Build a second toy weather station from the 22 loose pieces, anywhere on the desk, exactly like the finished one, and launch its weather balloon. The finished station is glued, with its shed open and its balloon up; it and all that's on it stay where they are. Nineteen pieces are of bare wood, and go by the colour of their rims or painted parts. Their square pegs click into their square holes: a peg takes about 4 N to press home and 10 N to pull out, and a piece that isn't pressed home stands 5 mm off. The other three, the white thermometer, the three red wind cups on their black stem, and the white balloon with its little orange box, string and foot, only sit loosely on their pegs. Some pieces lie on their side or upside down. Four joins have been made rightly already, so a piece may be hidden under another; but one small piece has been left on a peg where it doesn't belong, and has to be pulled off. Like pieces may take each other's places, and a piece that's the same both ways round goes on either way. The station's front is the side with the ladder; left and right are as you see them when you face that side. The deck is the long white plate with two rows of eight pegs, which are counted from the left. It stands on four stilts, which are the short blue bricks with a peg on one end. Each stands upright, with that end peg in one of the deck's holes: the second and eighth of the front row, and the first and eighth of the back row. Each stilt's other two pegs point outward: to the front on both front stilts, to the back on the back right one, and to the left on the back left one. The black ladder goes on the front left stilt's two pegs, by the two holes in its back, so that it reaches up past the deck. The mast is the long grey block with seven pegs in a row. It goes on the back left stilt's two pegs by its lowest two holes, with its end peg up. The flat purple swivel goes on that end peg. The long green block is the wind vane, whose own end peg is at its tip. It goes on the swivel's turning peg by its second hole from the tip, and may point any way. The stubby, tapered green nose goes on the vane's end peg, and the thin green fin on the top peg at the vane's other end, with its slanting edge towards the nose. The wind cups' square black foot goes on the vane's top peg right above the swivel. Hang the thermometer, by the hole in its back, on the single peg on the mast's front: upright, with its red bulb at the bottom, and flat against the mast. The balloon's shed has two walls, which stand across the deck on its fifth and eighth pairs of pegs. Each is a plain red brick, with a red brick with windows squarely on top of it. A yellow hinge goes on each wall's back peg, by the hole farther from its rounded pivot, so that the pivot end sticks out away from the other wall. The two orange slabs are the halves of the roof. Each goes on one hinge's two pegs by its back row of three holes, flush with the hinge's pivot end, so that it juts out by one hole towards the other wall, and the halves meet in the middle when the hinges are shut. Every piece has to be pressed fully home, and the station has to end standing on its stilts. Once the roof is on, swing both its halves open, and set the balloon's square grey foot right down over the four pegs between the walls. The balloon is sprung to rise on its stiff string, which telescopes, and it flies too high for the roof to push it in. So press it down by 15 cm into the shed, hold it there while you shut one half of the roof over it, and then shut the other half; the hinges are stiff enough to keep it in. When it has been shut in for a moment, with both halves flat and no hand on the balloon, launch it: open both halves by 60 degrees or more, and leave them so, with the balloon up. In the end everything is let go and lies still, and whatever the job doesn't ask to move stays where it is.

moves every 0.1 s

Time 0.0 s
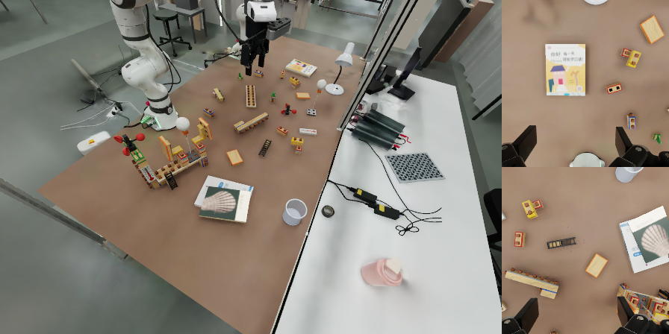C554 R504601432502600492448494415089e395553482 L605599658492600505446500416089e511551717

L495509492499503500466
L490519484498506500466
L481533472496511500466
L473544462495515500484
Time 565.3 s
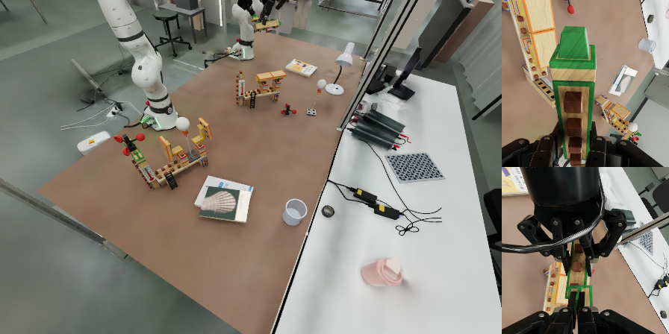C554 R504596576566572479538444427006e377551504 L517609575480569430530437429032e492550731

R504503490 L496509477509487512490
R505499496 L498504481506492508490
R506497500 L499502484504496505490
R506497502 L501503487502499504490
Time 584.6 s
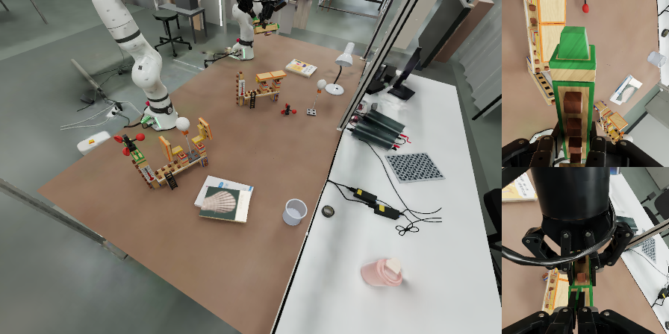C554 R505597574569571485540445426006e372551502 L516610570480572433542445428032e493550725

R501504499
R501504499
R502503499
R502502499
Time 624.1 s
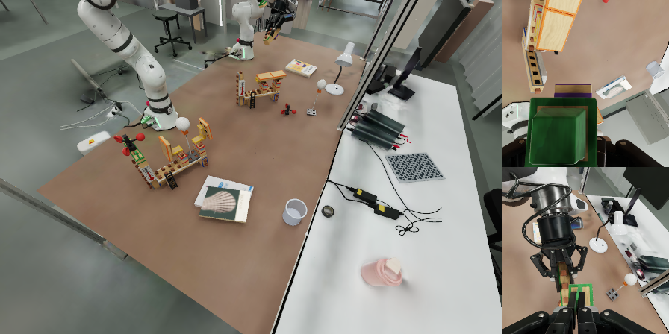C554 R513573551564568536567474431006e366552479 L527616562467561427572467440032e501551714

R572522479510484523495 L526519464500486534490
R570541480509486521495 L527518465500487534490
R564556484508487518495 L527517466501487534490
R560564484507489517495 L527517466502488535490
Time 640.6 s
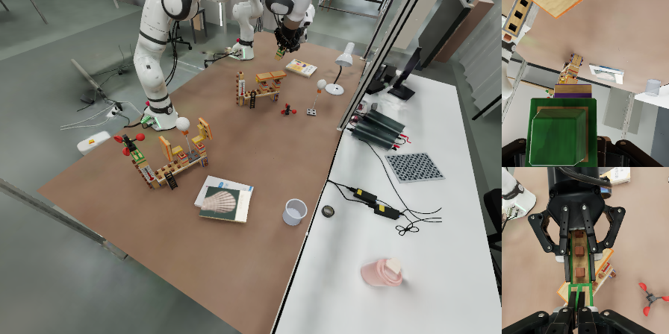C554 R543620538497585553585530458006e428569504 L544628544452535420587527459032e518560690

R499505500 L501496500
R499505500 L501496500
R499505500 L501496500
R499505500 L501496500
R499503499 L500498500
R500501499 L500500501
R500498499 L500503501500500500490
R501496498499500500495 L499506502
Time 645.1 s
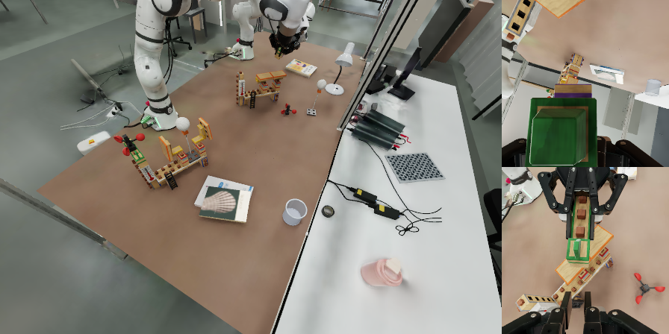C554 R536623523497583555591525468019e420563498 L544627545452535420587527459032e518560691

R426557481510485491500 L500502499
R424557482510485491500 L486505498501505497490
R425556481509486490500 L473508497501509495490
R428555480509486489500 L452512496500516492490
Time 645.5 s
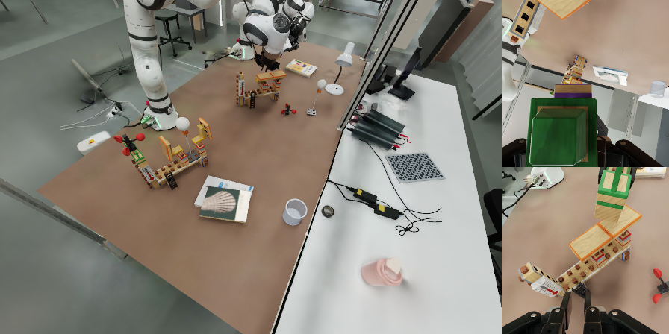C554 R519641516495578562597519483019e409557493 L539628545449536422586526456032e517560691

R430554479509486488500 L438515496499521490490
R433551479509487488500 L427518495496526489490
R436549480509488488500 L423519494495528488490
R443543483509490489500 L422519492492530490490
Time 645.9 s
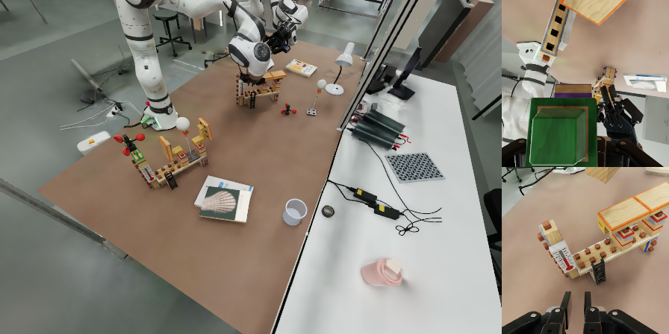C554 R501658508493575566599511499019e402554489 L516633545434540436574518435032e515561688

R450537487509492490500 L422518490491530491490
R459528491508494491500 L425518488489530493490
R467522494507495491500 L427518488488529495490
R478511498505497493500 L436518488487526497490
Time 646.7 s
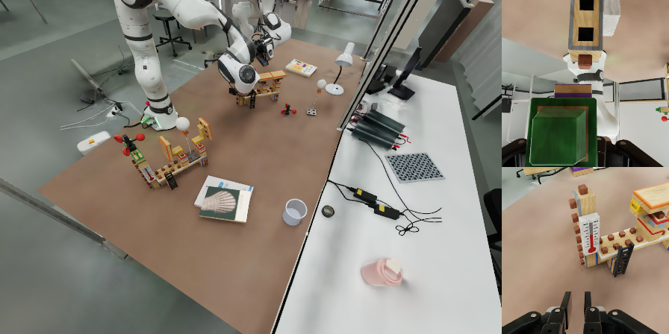C554 R489670503492571570600503508019e401554487 L477644542414534463540501408032e515570673

R494495504503501497500 L501512495496505498490
R493496504503501497500 L503503496497503498490
R493496504503501497500 L503498497497503498490
R493496504503501497500 L502498497498503498490
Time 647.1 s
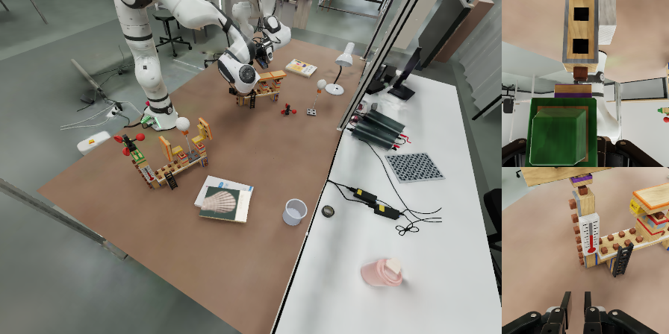C554 R489670503492571570600503508019e401554487 L477646541413534464539500408032e516572672

R493496504503501497500 L502499498498503498490
R493496504503501497500 L502500499498503498490
R494496503502501497500 L502501499498503498490
R495497502 L502501499498503498490
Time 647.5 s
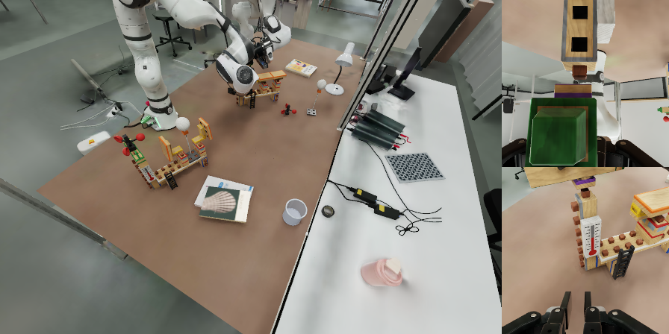C554 R488669503494570571600501507019e399553486 L477646541413534464539500408032e516572672

R498497502 L502501499498503498490
R500499502 L502501499498503498490
L502501499498503498490
L502500498
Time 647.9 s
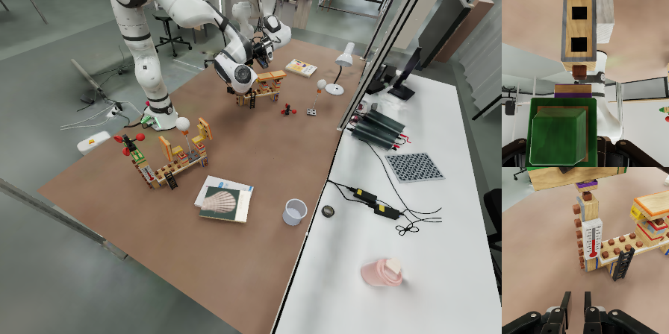C554 R488669504495569572600500507019e397553485 L478646541413535465537499407032e516572671

L502500498
L502501498
L501502499
L501502499
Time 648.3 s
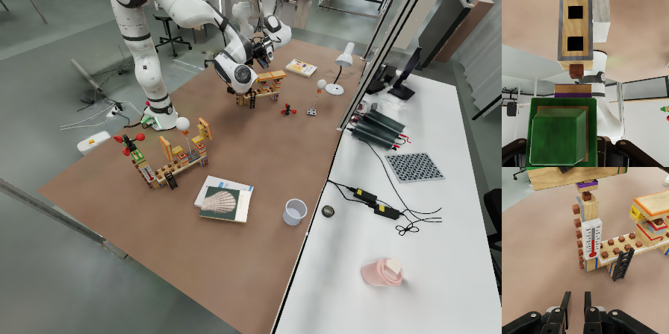C554 R488669504495569572600500507019e397553485 L478646541413535465537498407032e516572671

hold
hold
hold
hold
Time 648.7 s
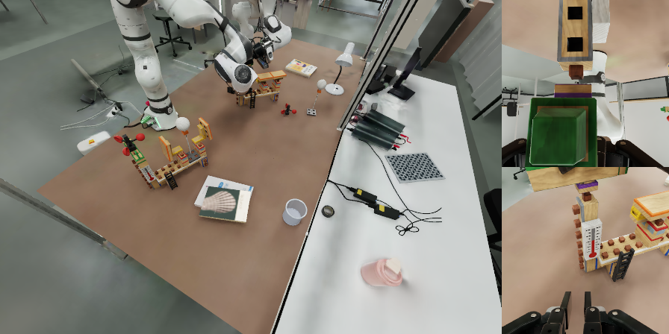C554 R488669504495569572600500507019e397553485 L478646541413535465537498407032e516573671

hold
hold
hold
hold
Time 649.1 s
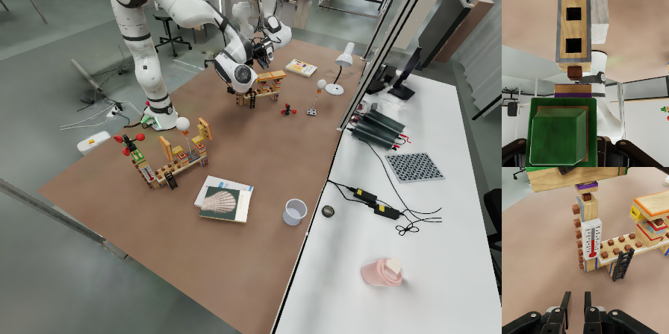C554 R488669504495569572600500507019e397553485 L478646541413535465536498407032e516573671

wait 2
L502501500500498500490
L502503500500496501490
L502502500500496501490
L501502500500496501490
L500502500500496501490
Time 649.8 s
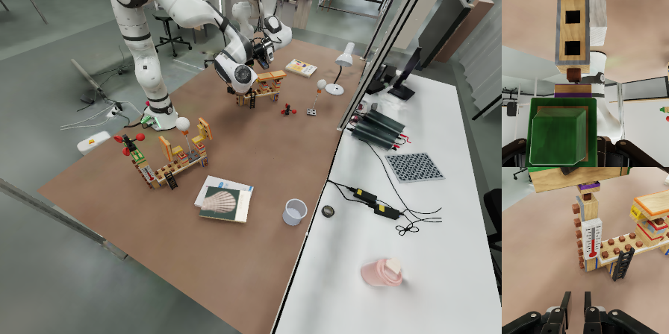C554 R488669504495569572600500507019e397553485 L478646541413535465537498407032e516573671

L499501500500496501490
L499502500500497501490
L499503500500497501490
L499504500500497501490
L499504500500496501490
L499504500500496500490
L499503500500496500490
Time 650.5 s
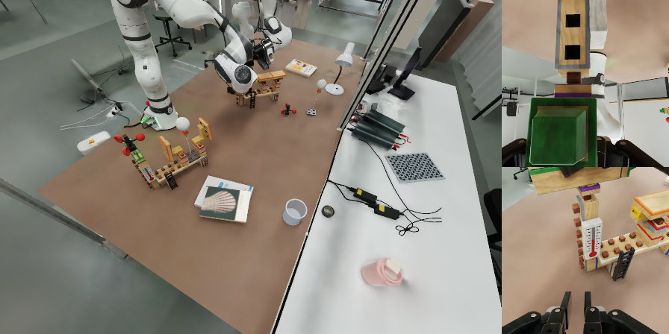C554 R488669504495569572600500507019e398553486 L479647541413535465537498407032e516573670

L499503500500497501490
L499503501500497501490
L498503501500497501490
L498503501500497501490
L498502501500497501490
L498502501500497501490
L498502501500497501490
L498502501500497501490
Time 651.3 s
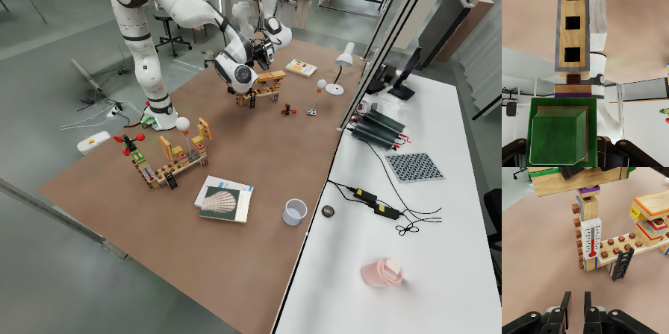C554 R488669504495570572600500507019e398553486 L479648541413535465537499407032e517573670

L498502501500497501490
L499502502
L499503503
L500503503
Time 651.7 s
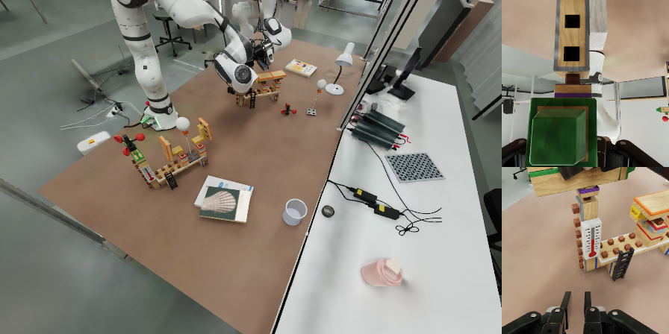C554 R488669504495570572600500507019e398553486 L479648540413533463539499408032e516573670

L500503503
L500503503
L500503502
L500503502
L500503502
L499503502
L499503502
L498503502
L498503502
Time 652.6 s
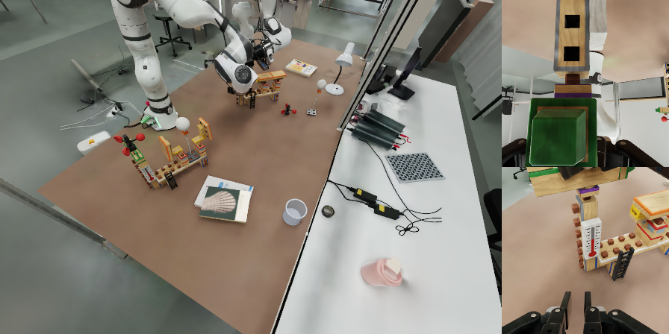C554 R488669504495570572600500507019e398553486 L479648540414534463539499408032e516573671

L498503502
L498504503
L499504503
L499505503
L500506503
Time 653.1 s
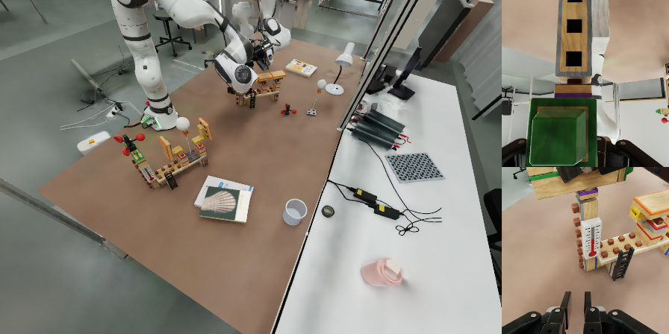C554 R488669504495570572600500507019e398553486 L478649541414534462539499408032e516573671

hold
L501498500
L501498500
L501498500
L501498500
L501498500
L501498500
L501498500
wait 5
L501503500
L500506501
L500510501502500500490
L500513501
L500515502501501501490
L500517502
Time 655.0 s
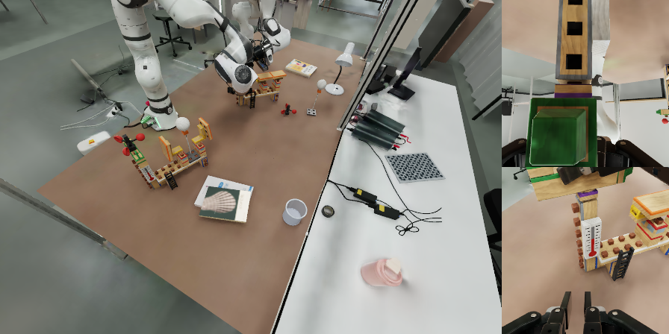C554 R488669504495569572600500507019e398553486 L478650541414534463539499408032e516573671

L500516501501502501490
L500515501502503502490
L500513500502502501490
L500514500503501500490
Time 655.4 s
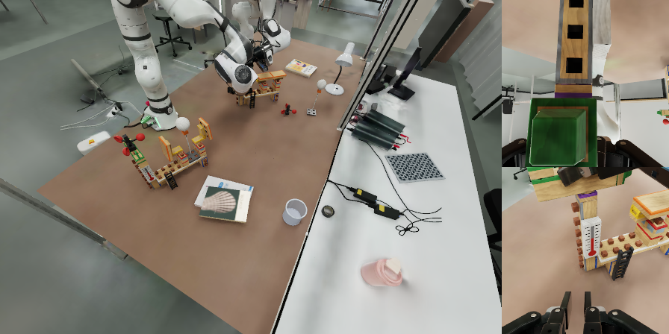C554 R488669504495569572600500507019e398553486 L478650541413534463539500408032e516573670

L500514499503500499490
L500514498502499498490
L500514498501498498490
L500514499500498498490
L500514499501499499490
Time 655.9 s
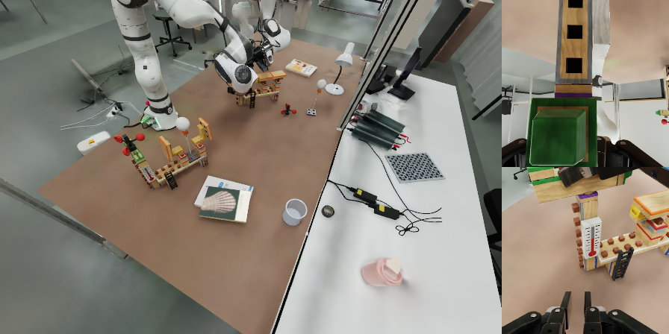C554 R488669504495569572600500507019e398553486 L478650541414534462540499408032e516573670

L500513501501501500490
L500509501
L500505500
L500503500
L500501500
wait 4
L500501500500501500514
L500501500500501500513
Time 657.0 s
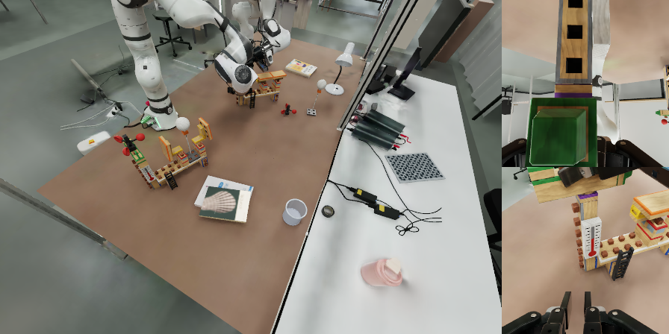C554 R488669504495569572600500507019e398553486 L478650541414534462540499408034e516573670

L500501500500501500513
L500501500500501500508
hold
hold
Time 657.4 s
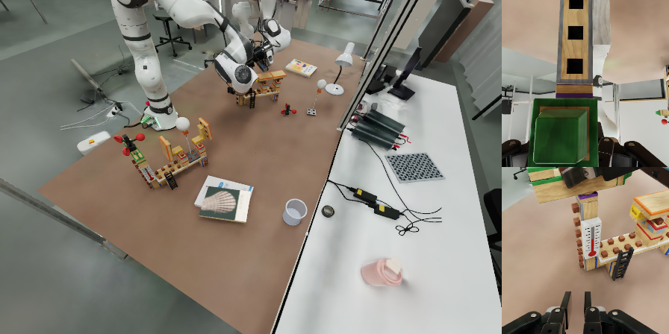C554 R488669504495569572600500507019e398553486 L478650541414534463540500408045e516573670

hold
hold
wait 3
R512496503497500500518 L509497503
R524493506494500500518 L518493507500499500500
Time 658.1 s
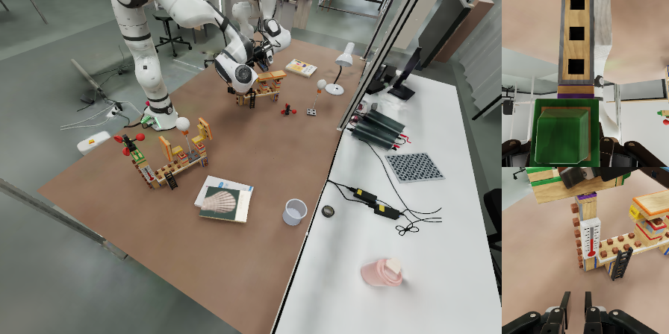C554 R489668504495570571600500507026e398553486 L479650542413534463539499408045e517573671

R543488512489499499517 L527489510
R557486516484499499505 L532485513
R569486518480498499500 L532472517500499499500
R576487519477498499500 L530461519500499498500
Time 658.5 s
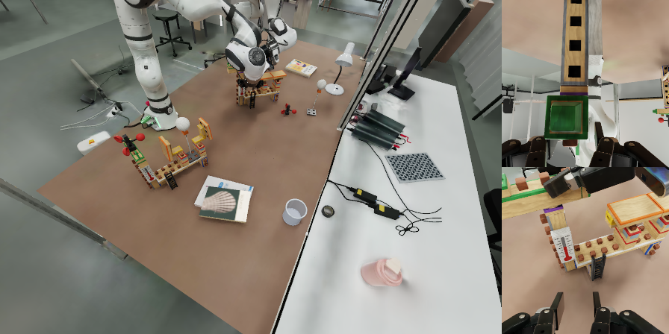C554 R504662509496578562600499507037e403555490 L488648544413533463539500408045e519572673

R582496518476498499500 L530461538501497489500
R585505516475499498500 L532467556501494481500
R586520515475499498500 L533477575502492474500
R586530514475499498500 L534485587501490471500
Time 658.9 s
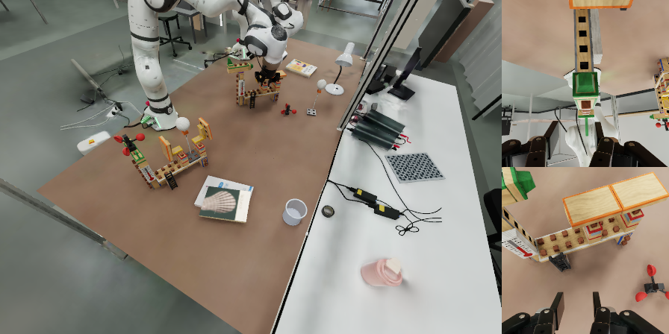C554 R527661516497590543600500508037e416561498 L500640555421548462540493409045e515563685

R584541513475499498500 L534492594501489470500
R582547513475499498500 L534497597500488470500
R579550512476498498500 L534500596500488470500
R578549512477498497500 L534501594499489471500
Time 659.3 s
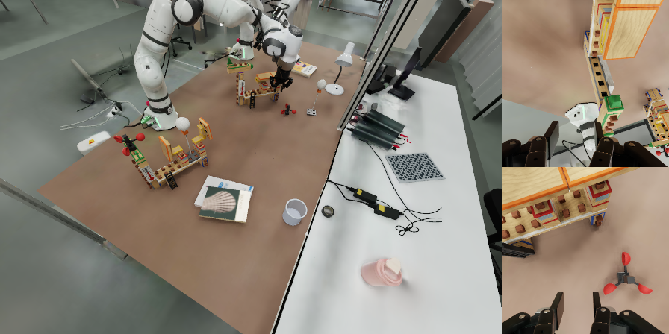C554 R548675521497598521600501509037e434577508 L511638579443570457543481412045e504552710

R571544511479498497500 L531500586499490474500
R563539510481499498500 L528500578498490476500
R549533506486499498500 L523501565498492480500
R538528502490499498500 L518503554498493483500
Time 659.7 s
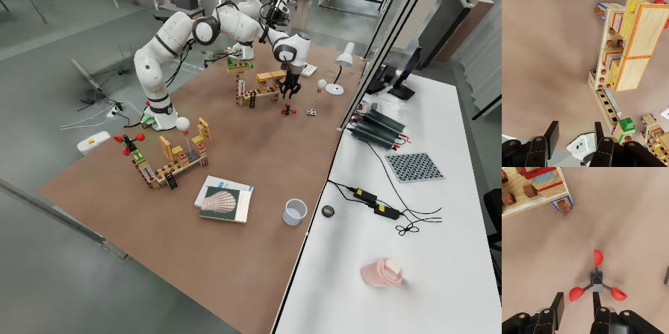C554 R564688526498600505600501509037e447598513 L520638598464581454543471415045e493550730

R526516497493499498500 L510503537498494489500
R516504495496500498500 L505503524498495493500
R510495496 L502502514499496496500
R506491497 L502501510499497497500
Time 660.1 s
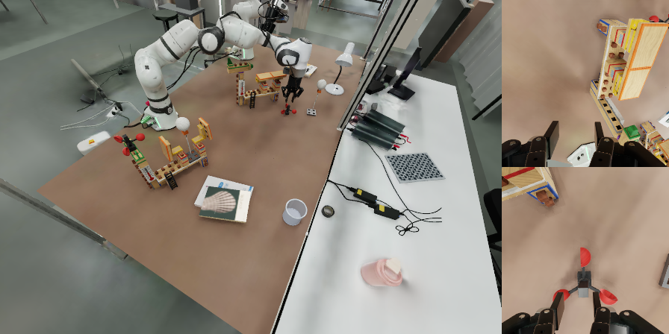C554 R568693525499600502600501510037e451607513 L522639604469583453543468416045e488551736

R504491497 L502500508499497498500
R503493497 L502500508499497498500
R502495497 L502500508499497498500
R502495497 L502500508499497498500
R502495498 L502500507499498498500
R502495498 L501500507499498498500
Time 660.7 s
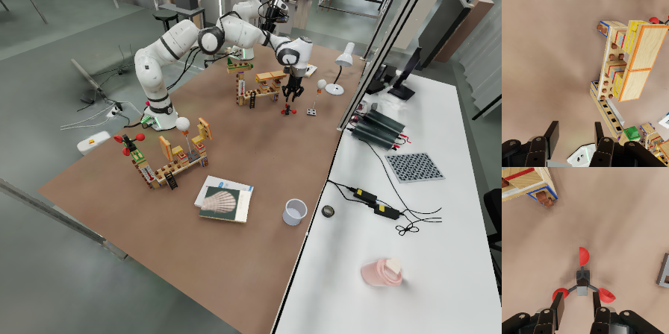C554 R568692525500600502600500510037e451607513 L522639604470583453544468416045e488551736

R502495498 L501499507499498498500
R502496498 L500499507498498498500
R502496497 L500498507498498498500
R501496498 L500498507
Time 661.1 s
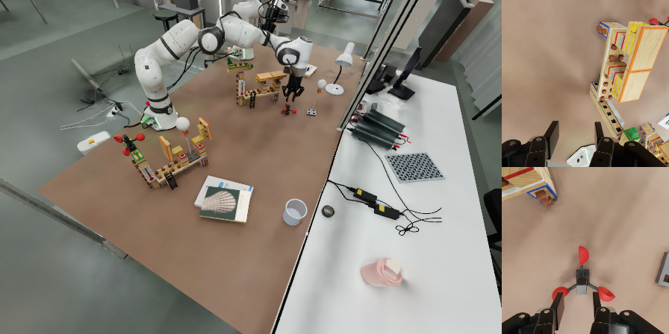C554 R569692525500600501600500510037e451607513 L522639604471583453544468416045e488551736

R501497499 L500498507
R501497499 L500498507
R501497499 L500498506
R501497499 L500498506
R501497499 L500498506
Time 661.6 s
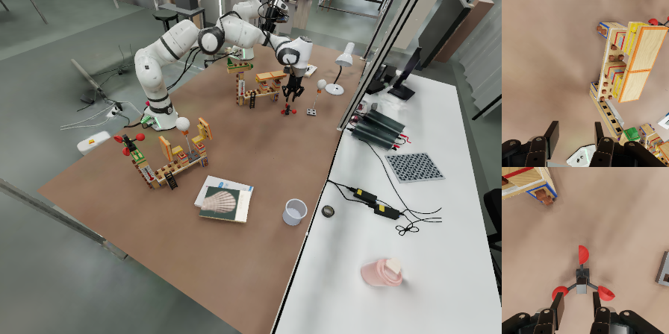C554 R569692525500600500600500510037e451607513 L522639604471583452544467416045e488551737

R501497500 L499498506
R501497500 L499498506
R500498500 L499498506
L499498505
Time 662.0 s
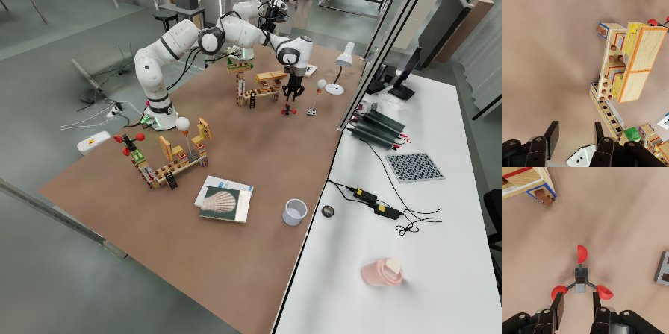C554 R569691525500600500600500510037e451607512 L522639605471583452544467416045e487551737

L500499504
L499499504
L499499502
hold
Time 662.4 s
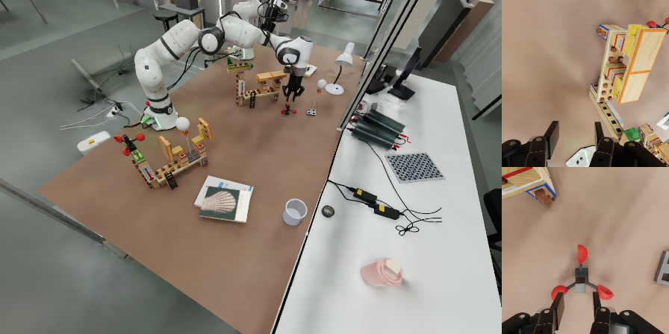C554 R569691525500600500600500510037e451607512 L522639606472583451544466417045e486552739

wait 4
R499507500
R499516500
R499524499
R501530499
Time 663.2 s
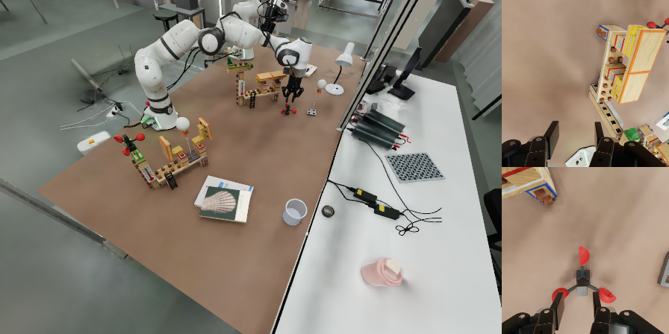C554 R568694525500600501600500510037e451607512 L522639606473583451544466417045e486552739

R502531498
R503529498
R503524498
R503519498
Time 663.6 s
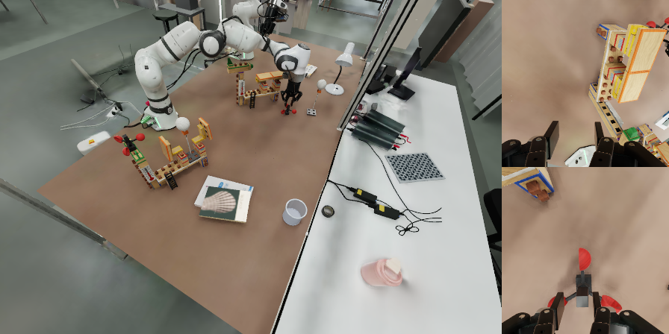C554 R568701525499600501600501510037e452609512 L522639606472583451545466417045e486552739

R503513499
R503510499
R504508498
R504507498
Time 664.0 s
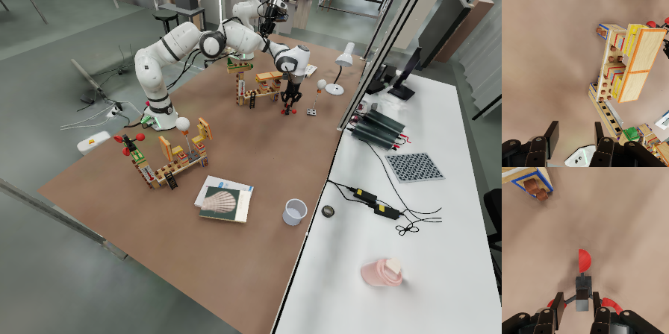C554 R568702525499600501600501510037e452610512 L522639606472583451545466417045e486552739

R504507498500500499463
R504507498500499499463
R504507498500499499465
R504507498499499499480
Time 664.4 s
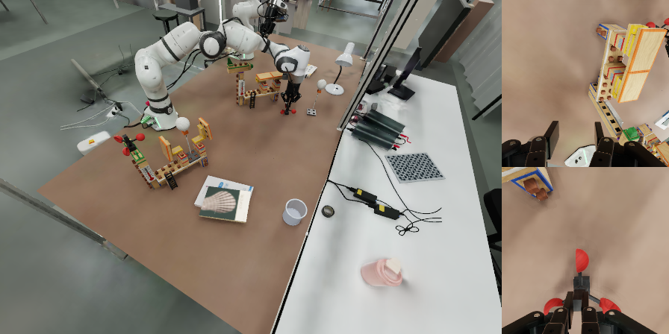C554 R568702525499600501600501509014e452610512 L522639606472583451545466417045e486552739

R504507498499499499486
R504507499499499499487
R504507499499499499487
R504507499
R504506499
R504506499
R504506499
R504502499
R504497499
R504490499
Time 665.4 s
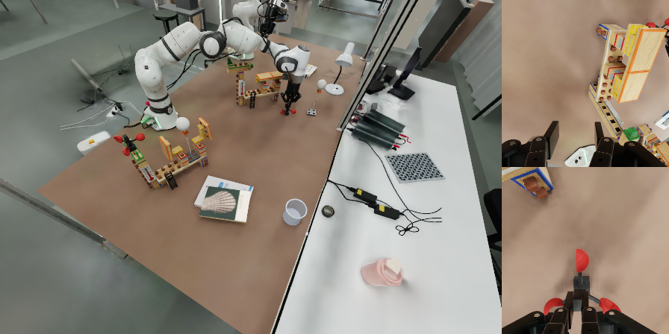C554 R568702525499600501600501510014e452610512 L522639606472583451545466417045e486552739

R504484500
R502479500
R500475499
R498477498
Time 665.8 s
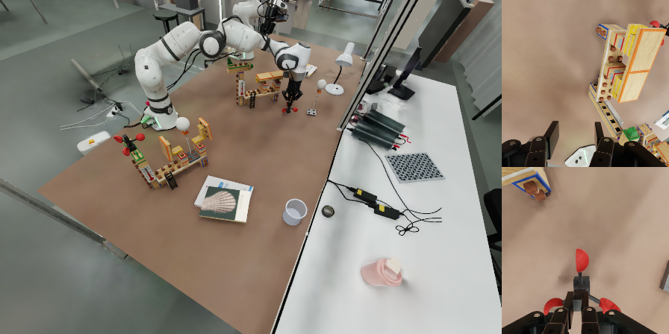C554 R570698525501600500599499511014e452609512 L522639606472583451544466417045e486552739

R497480498
R496486499
R496491499
R496495499
